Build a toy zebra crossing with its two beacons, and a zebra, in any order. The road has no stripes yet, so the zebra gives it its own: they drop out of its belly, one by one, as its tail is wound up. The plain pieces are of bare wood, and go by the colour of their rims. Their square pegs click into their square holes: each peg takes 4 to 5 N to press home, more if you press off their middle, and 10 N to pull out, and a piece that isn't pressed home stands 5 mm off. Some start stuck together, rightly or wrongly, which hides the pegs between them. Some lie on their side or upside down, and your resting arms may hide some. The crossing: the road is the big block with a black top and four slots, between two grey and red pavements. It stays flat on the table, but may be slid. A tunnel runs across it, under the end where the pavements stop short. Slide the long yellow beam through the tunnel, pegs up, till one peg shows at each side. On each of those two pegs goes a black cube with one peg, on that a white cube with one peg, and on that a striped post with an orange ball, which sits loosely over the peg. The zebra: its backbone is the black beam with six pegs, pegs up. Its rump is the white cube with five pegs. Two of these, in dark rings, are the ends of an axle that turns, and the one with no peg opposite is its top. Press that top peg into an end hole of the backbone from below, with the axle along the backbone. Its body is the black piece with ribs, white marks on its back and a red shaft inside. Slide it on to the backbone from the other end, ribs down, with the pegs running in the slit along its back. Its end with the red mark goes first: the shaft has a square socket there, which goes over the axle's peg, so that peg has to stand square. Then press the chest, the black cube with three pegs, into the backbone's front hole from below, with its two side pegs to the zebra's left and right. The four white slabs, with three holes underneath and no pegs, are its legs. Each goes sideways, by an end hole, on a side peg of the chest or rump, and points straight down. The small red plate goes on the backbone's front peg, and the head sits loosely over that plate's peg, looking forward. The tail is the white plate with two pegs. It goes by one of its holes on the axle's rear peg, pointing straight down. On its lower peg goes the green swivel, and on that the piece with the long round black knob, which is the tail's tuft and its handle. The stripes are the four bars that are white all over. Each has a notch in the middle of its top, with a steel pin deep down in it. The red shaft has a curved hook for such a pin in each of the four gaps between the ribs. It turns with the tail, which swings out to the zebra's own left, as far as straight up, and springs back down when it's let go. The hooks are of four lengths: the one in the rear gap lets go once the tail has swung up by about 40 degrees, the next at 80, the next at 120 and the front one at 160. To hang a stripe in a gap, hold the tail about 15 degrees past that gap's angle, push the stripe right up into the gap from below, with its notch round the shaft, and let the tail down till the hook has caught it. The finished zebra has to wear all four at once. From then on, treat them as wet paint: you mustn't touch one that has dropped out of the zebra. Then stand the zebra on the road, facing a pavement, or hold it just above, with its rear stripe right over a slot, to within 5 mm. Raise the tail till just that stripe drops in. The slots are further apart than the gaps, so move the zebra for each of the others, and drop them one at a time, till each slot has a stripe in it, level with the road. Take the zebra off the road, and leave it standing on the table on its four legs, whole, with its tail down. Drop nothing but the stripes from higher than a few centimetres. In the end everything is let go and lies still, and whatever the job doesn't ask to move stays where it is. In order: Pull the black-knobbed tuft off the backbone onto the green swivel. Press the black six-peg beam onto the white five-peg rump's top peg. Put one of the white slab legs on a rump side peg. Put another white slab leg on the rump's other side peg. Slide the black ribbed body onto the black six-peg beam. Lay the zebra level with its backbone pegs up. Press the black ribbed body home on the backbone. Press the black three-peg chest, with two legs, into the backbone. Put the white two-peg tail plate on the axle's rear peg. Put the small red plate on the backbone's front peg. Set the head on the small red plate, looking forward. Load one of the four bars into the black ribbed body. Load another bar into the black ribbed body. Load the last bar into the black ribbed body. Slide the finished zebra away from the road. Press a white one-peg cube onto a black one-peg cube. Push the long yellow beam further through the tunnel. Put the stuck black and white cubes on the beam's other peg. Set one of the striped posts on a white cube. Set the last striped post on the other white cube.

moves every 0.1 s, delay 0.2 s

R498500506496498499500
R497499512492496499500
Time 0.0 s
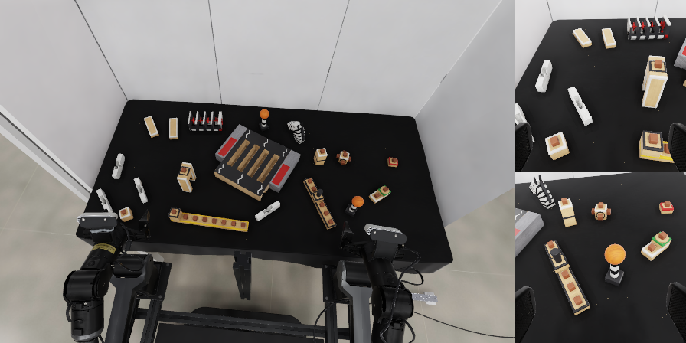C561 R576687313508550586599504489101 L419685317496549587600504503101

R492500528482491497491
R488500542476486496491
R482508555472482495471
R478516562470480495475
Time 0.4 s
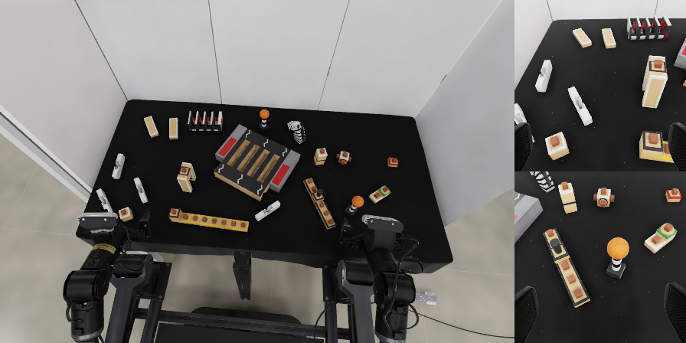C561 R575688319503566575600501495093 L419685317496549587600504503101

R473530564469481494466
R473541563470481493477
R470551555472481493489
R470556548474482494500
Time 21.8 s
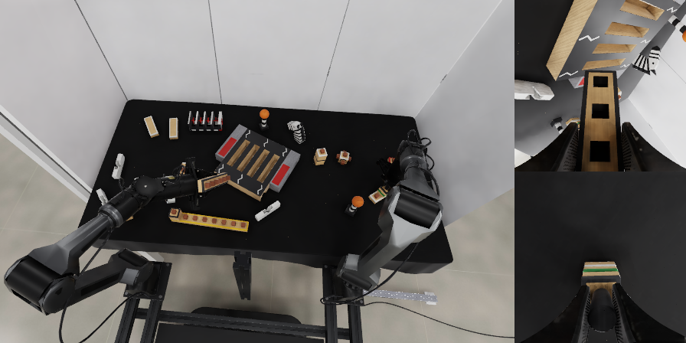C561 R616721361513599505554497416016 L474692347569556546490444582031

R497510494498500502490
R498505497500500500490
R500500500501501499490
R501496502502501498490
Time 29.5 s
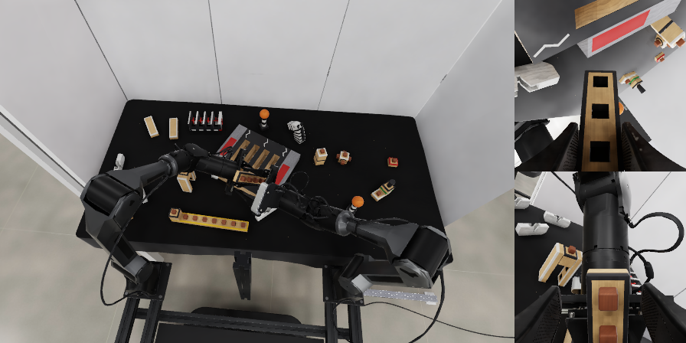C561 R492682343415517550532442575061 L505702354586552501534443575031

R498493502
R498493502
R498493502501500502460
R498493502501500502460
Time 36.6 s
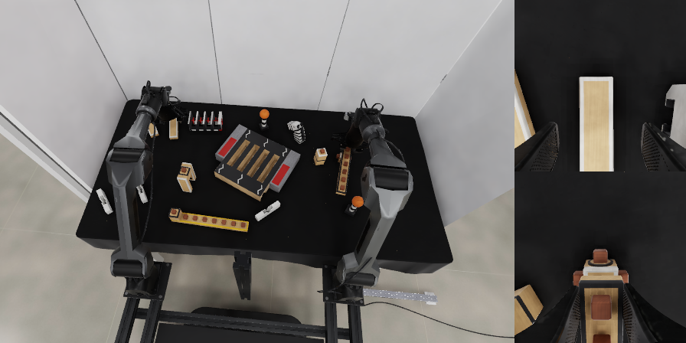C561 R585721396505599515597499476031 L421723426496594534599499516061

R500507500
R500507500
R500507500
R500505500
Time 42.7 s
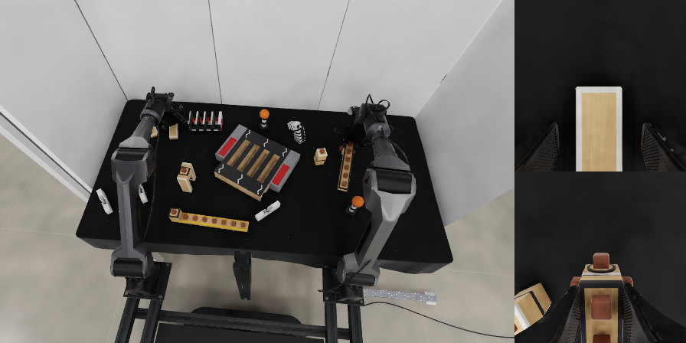C561 R585714397503598520597502476031 L420733428495595532599500516061

L499497504502500500460
L499498502501500500470
L500499501501500500470
L500499501500500500470
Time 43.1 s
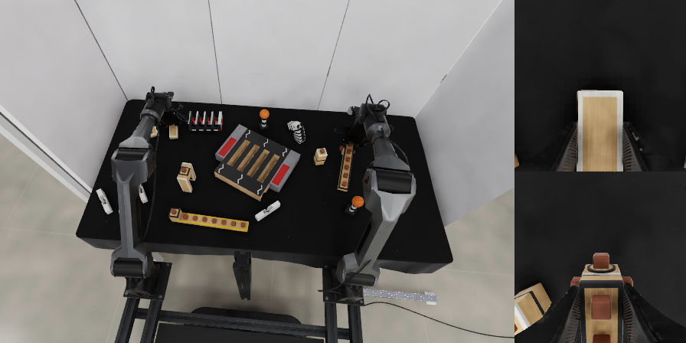C561 R585714397503598520597502476031 L420733429495594534599500516031

hold
hold
hold
L500501498
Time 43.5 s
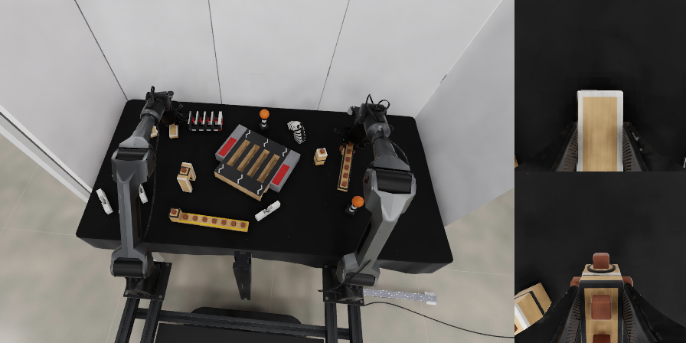C561 R585714397503598520597502476031 L420732430495594535599500516031

L500501498
L500501498
hold
hold
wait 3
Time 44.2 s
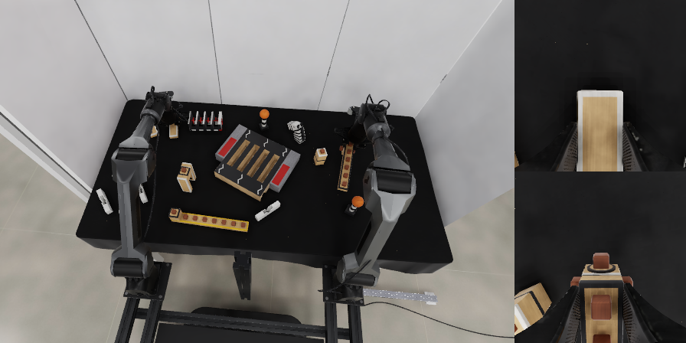C561 R585714397503598520597502476031 L420732430495594534599500516031

R493493500502498501490 L500495500
R486485499504496501490 L500490500
R466474493508490503490 L504476497503502502490
R448466488511485505490 L507464494505504503490
R432466479513481507490 L521450490513511508490
R424469473515479509490 L537440489520518511490
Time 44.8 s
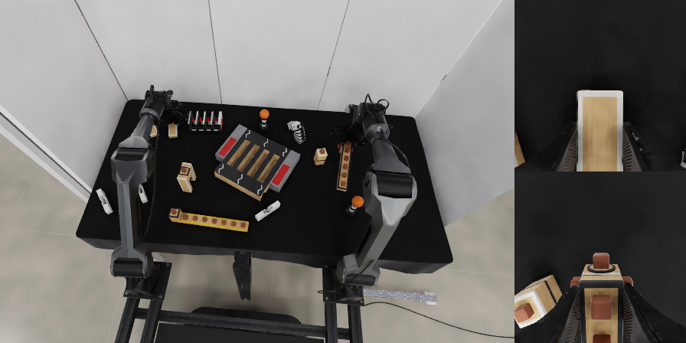C561 R577707395500597526599504484031 L419728428494594534599501516031

R423474463516479510490 L556439488527527513490
R424477457516480511490 L567440488532533513490
R429479450517481512490 L573446482533536512490
R433480446518482514490 L577450477533538510490
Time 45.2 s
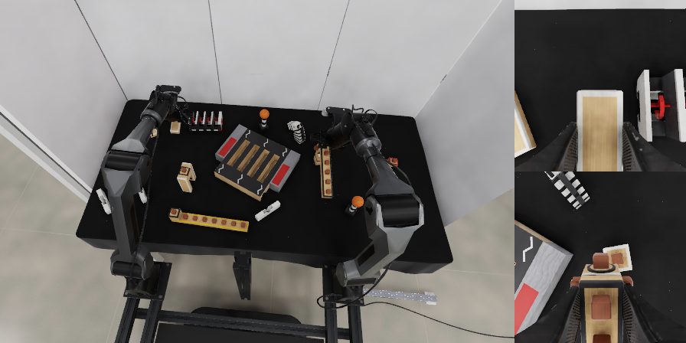C561 R553698383483591538599515508031 L433711423493583555599512493031

R441481440519483516490 L578455468531539507490
R446481435520484518490 L579458461529540504490
R456481436519487520490 L577463452527539502490
R464481439518490520490 L575466446526539500490
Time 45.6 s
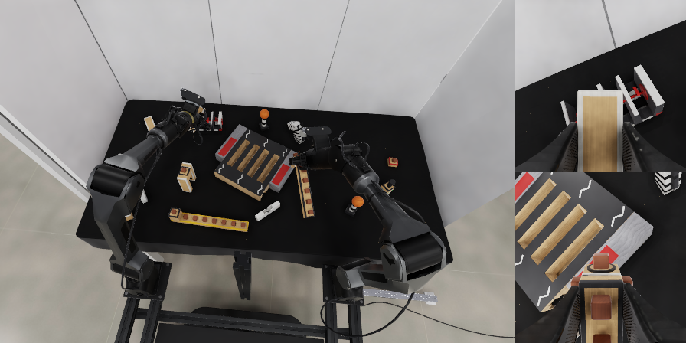C561 R532692362461578548591526532031 L456699413515562577587529460031

R477484457513494516490 L570471438524538498490
R485486472509497513490 L567474432523538497490
R493490489505500508490 L562478425520537495490
R497494498504501504490 L557480421519536494490
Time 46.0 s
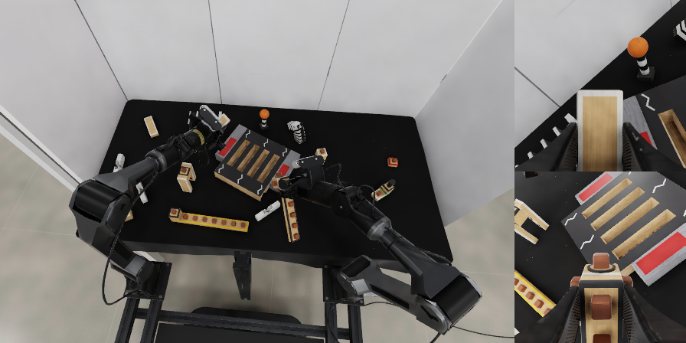C561 R523688344443562553582535546031 L478691395548543577564543436031

R499496502503501502490 L550483416518535492490
R500497504 L545486413517535492490
R499497503 L539491412515534490490
R499497503 L535496412514534489490
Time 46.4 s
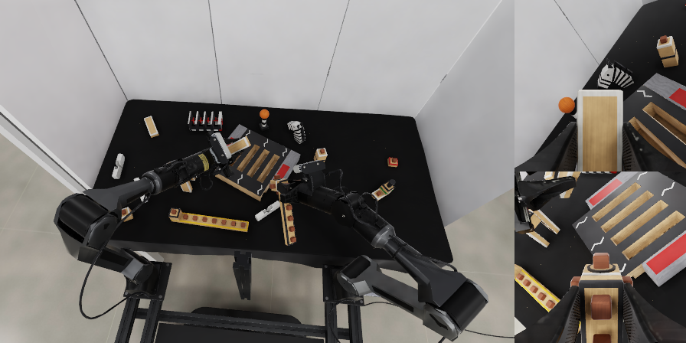C561 R522687342441560554581537546031 L494688369576527559539553425031

R499497503 L530501428511528490490
R500499502 L527504444509522491490
L522505469506514493490
L516506486503507495490
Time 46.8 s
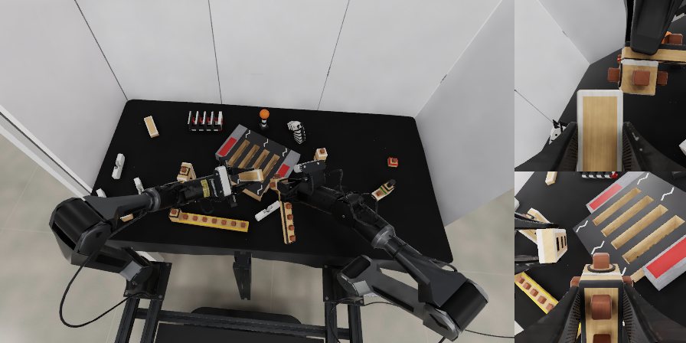C561 R522686343441558556581537546031 L504688345593514533519560422031

L509502496500502496490
L505499499499500497490
L503496499499500497490
L503496499499500497490
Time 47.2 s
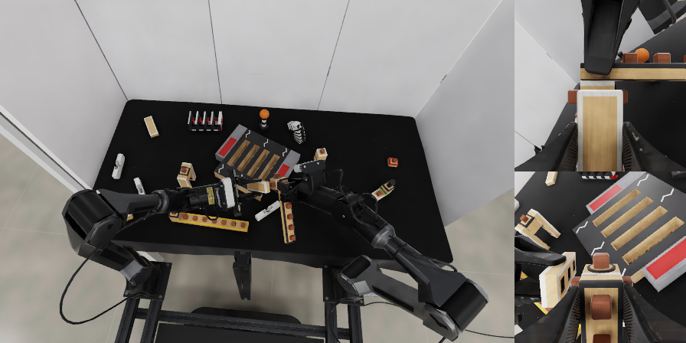C561 R522686343441558556581536547031 L508691342595512528515562423031

L503496499499500497490
L503496500499500497490
L502496500
L501496500
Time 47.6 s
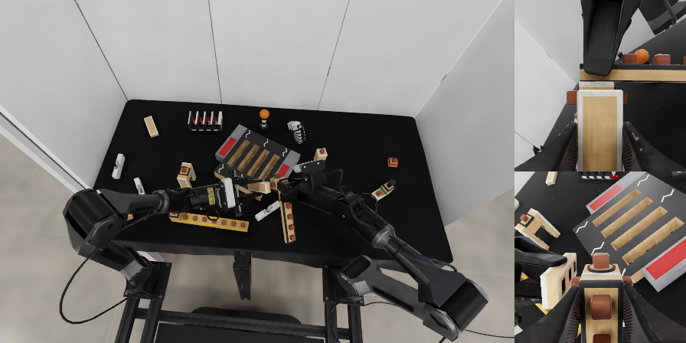C561 R522686343441558556580536547031 L508691342595511528516561422031

L501498500
hold
hold
hold
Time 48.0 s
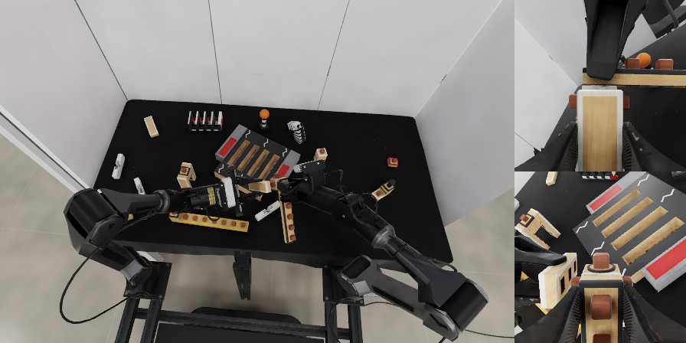C561 R522686343441558556580536547031 L509690342596510528517561422031

hold
L501500500
L503500501
L504500501
L504501501
L502501501
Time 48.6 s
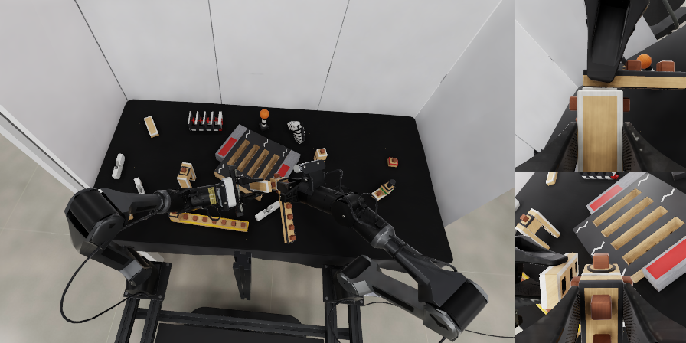C561 R522686343441558556580536547031 L509690342596509528517561422031

hold
hold
hold
L500502501
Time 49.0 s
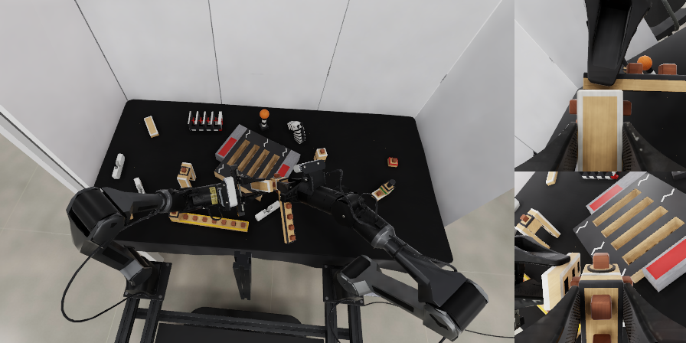C561 R522686343441558556580536547031 L510690342596509528517561422031

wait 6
L501501500
L502501501
L502501501
L503501502
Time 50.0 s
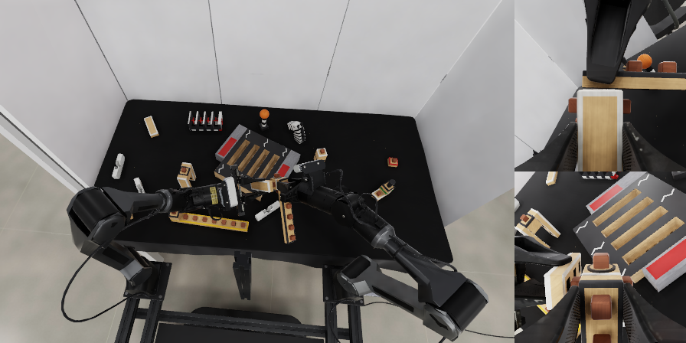C561 R522686343441558556580536547031 L510690342596510528516561422031

L503501502
L503501501
L502501501
L501501501
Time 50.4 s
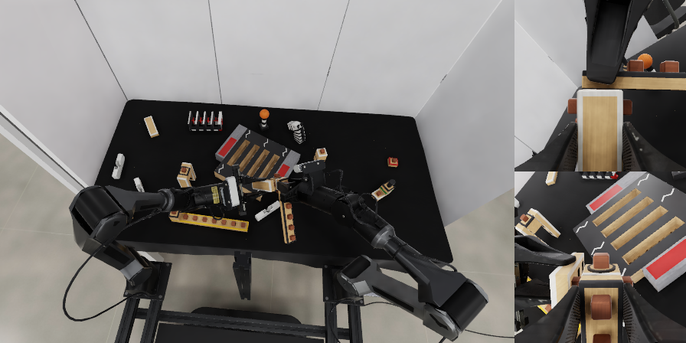C561 R522686343441558556580536547031 L511690343596510528516561422031

hold
hold
hold
hold
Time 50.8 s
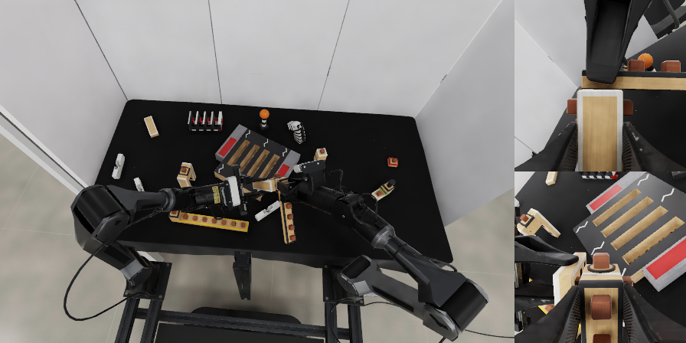C561 R522686343441558556580536547031 L512691343596510528516561422031

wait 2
R499499500 L501501501
R498498499 L501502501
R497496498500499501490 L502504502
R495493498500498502490 L502505503499500501490
R493491497501497503490 L503507504
R492489496501497504490 L503508505499499502490
R491489495501497504490 L503509505
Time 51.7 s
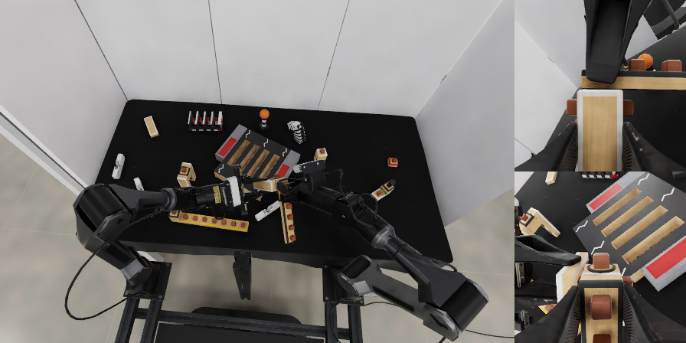C561 R522686343441558556580536548031 L512691343596509527516561422031

R491488495500497505490 L503509505
R491488496501497505490 L502509504498500502490
R491488496502496504490 L502508504497500502490
R491488495502496502490 L501508503496500503490
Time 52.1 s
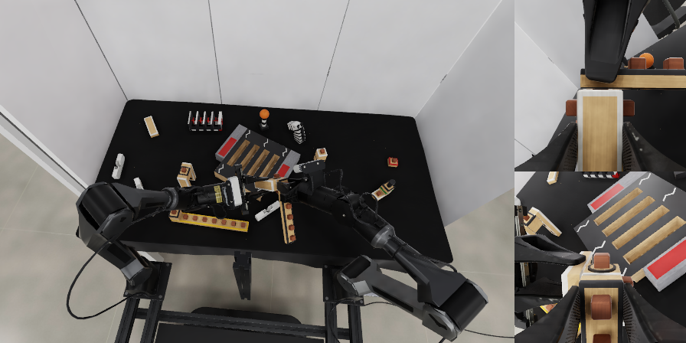C561 R522686343440558555580537547031 L513691344596508527517562423031

R490488494503497501490 L501508503496500504490
R490488494502498502490 L501508502496499504490
R490487494502498502490 L501508503497497504490
R490486495502498503490 L501507503498497503490
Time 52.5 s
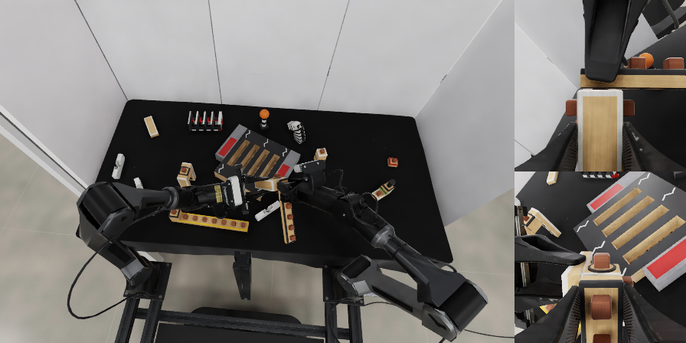C561 R522687343441559556581537547031 L513692344596509527516561423031

R490486495502497504490 L500506503498497502490
R491487496502497504490 L499505503498498502490
R492488497501497504490 L499504502498499501490
R495492498501498503490 L499501501499500501490
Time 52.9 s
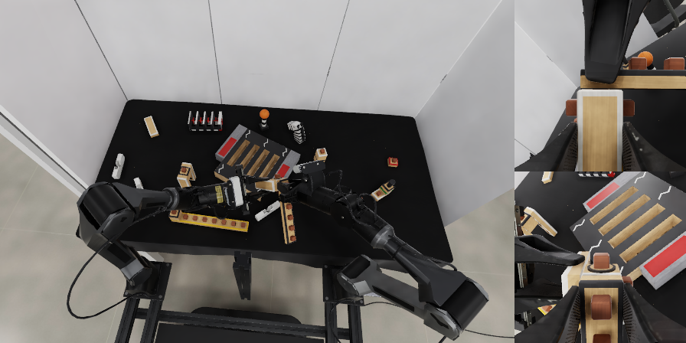C561 R523687343442559556581535546031 L513692344596510528516562423031

R498496500501499502490 L499498500499500500490
R500499501500500501490 L498497499499500499490
R503501503500501500490 L498495498500500499490
R503502503 L498495498
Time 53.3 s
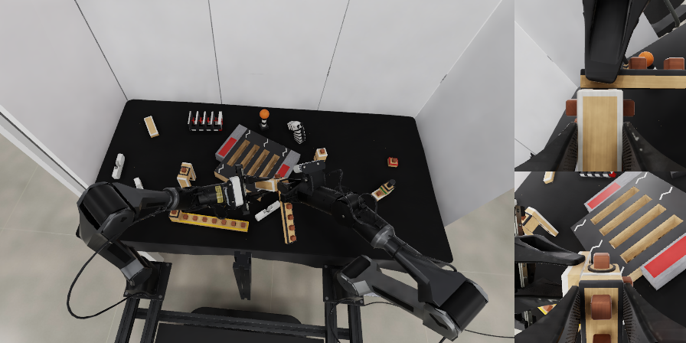C561 R523687343442559556581536547031 L513692344596510528516561423031

R503502502 L498494498
R502502502 L498495498
R502502502 L498495498
R502502502 L498494498
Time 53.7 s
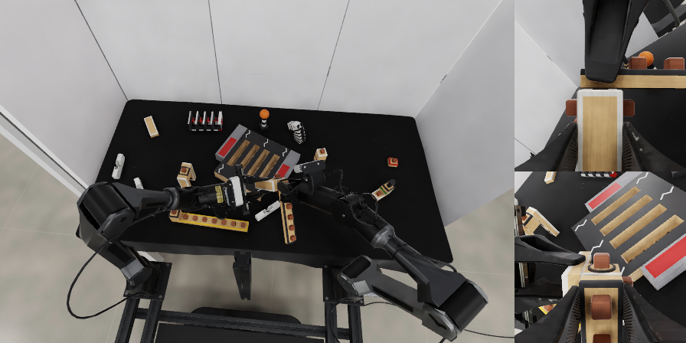C561 R523687343441559556580537547031 L513692344596510528516562423031

R502501502 L498495498
R502501502 L498495498
R503502501 L499496498
R502502501 L499496498
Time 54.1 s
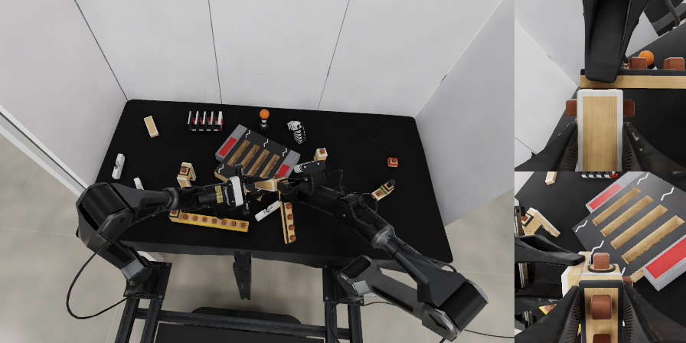C561 R522687343441558556580537547031 L513692344595510528516562423031

R502502501 L499497498
R502502501 L500497499
R502502501 L500497499
R502502501 L500497499
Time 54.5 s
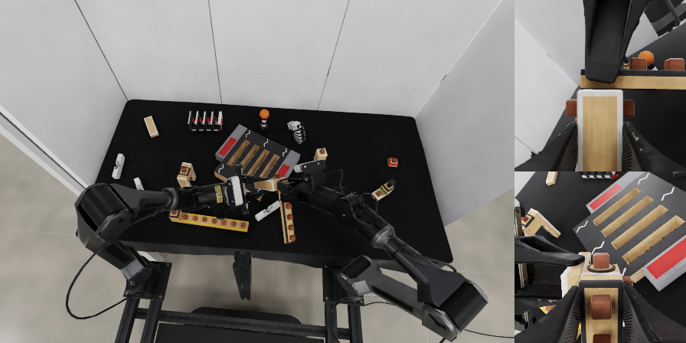C561 R522687343441558556580537547031 L513691344595510528516561423031

R502502501 L500497499
R502502501 L500498499
R502502501 L500498499
R502502501 L500498499
R502502501 L500498499
R502502501 L500498499
R502502501 L500498499
R501501501
L500499500
R500500500 L500500500500500500516
L500500500500500500516
L495499498500500500514
R497498499 L491505499
R495496498 L478509498499498505500
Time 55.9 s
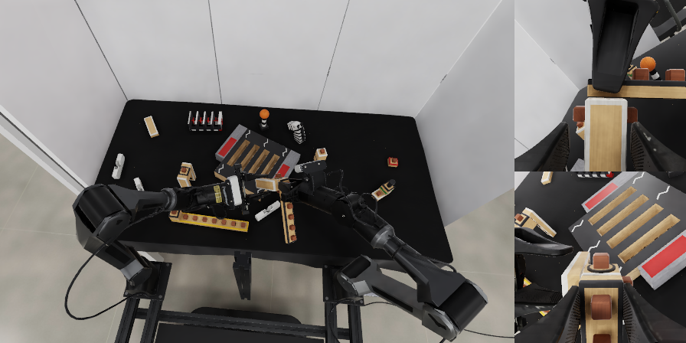C561 R524688344443559557582536545031 L512688343596507528518561423046

R495496498 L467509498498496506500
R496496498 L456514512494489510500
R497496499 L450521527490482514500
R498496500 L446530549485473518500
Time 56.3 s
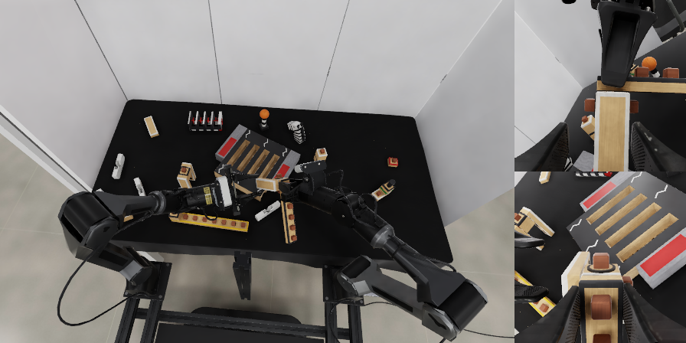C561 R523688344443560556582536545031 L503687342595508531521560422046

R498497500 L444535564482468519500
R499498500 L440536572480464517500
L438531574480463515500
L434528571480462512507
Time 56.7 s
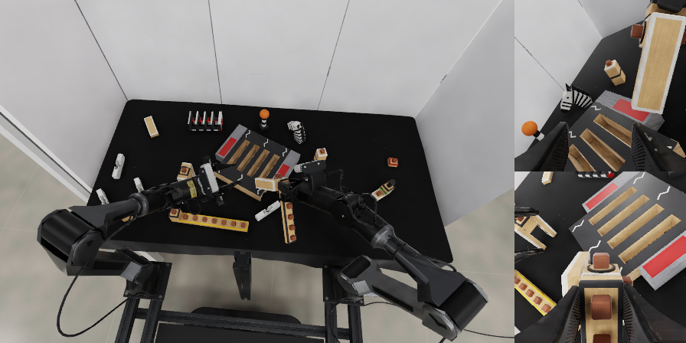C561 R523687344442559556581536546031 L485693359578528556537551422046

L430528569479460509507
L426530565478459506507
L422530561478458504500
L412531558475453500506
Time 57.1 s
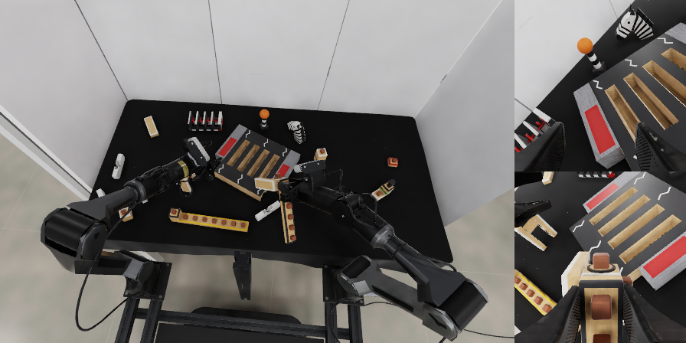C561 R523687344442559556581536546031 L465698381548545575564541435053

L403533557474449497505
L411534546475452494505
L423533535478458493500
L429535529480460491500
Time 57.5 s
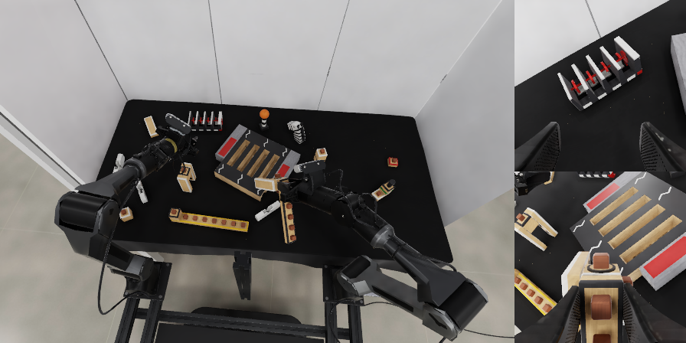C561 R523687344442559556581536546031 L437704400509561578591526469060

L429536529480458489500
L430540532480457486500
L433542534481457484500
L447540533483465485500
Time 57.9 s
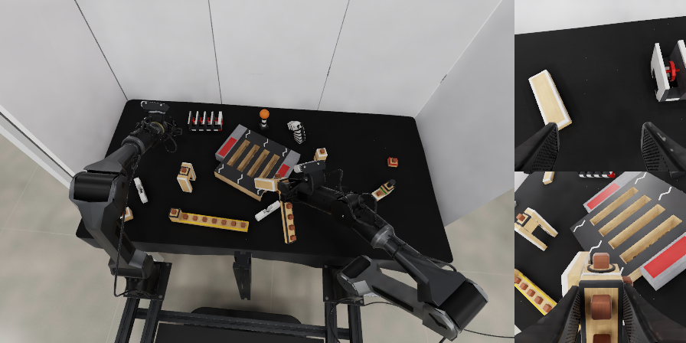C561 R523687344442559556581536546031 L415711413485574566599511510061

L459537532486472486500
L476529521489483491500
L488523511491491495500
L496518501492497498500
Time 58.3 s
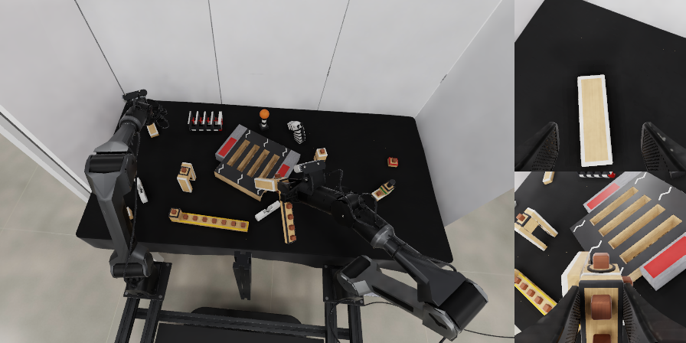C561 R523687344442559556581536546031 L399719425477582552590498543061

L499516497493499499500
L500515495493500500500
L501515495493500500500
L501515495493501500500
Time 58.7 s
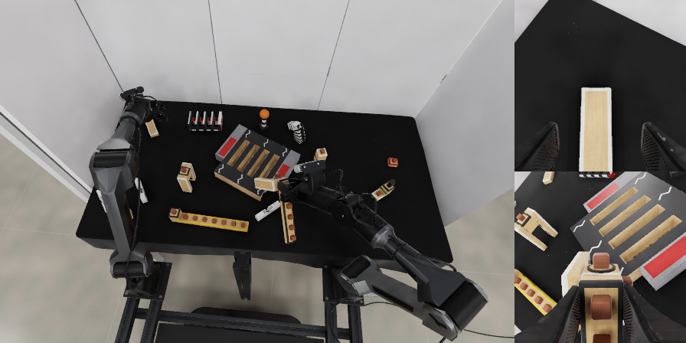C561 R523687344442559556581536546031 L398720427477583550589497546061

L500515495493501500500
L500513495494501500500
L501508497496501500500
L501503499
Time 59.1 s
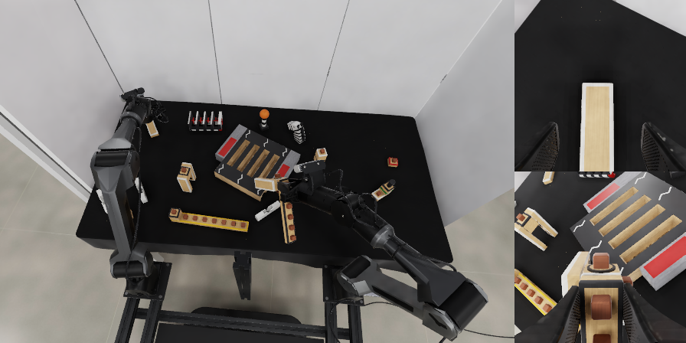C561 R523687344442559556581536546031 L398723426477586546589499546061

hold
hold
hold
hold
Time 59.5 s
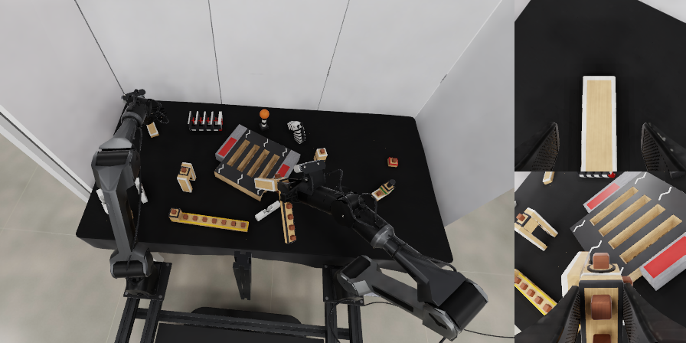C561 R523687344442559556581536546031 L399723426477587545589500545061

L497506504
L495513508
L494519511
L493522513
L494516511
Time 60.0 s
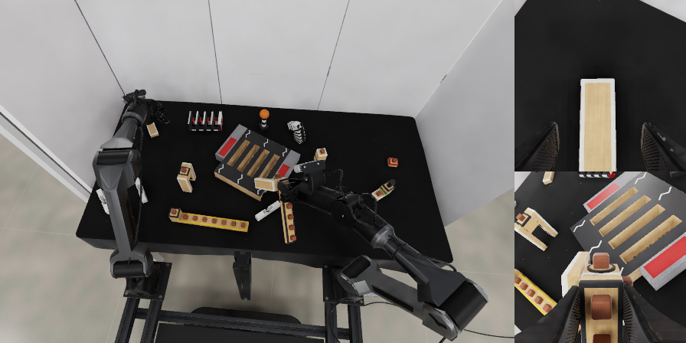C561 R523687344442559556581536546031 L398727427478587544589500545061

L496509510
L498503507503500500500
L498499506503500501500
L499498505503500500500
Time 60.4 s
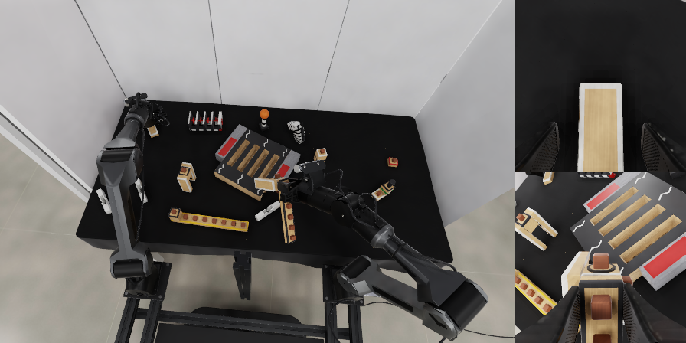C561 R523687344442559556581536546031 L397732429478588543589501546061

L499498504
L499498503502500500460
L499498503502500501460
L499498503502500501460
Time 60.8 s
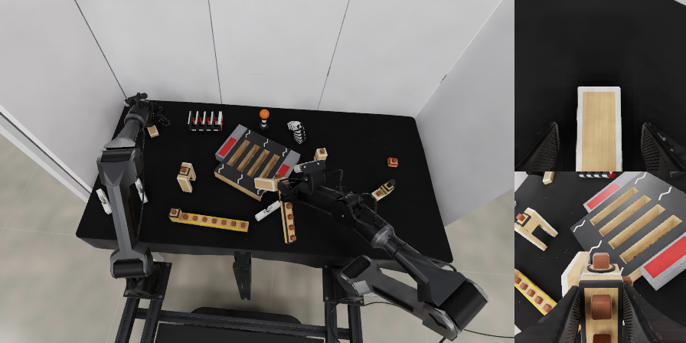C561 R523687344442559556581536546031 L397732430478587544589500545048

L499499502501500500470
L499500501501500500470
L499500500500500500470
hold
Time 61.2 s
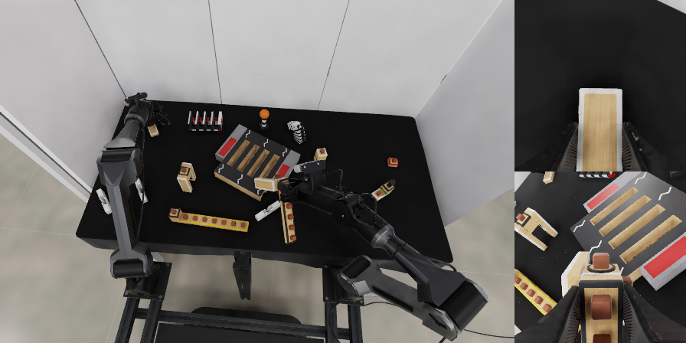C561 R523687344442559556581536546031 L397732430478587545589499545031

hold
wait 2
R501503499496503503490 L500495499
R502507499491506506490 L500490499
R506515498481513511490 L502482498
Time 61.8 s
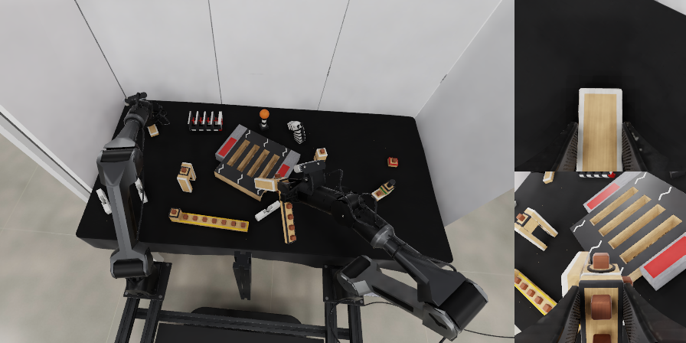C561 R523687344442559556581537546031 L396732431478586545589499545031

R509523496473519515490 L504474497500500501490
R510529493466524518490 L518467492503506504490
R510531491463526520490 L532462488506511507490
R509529490462527521490 L554459486511523512490
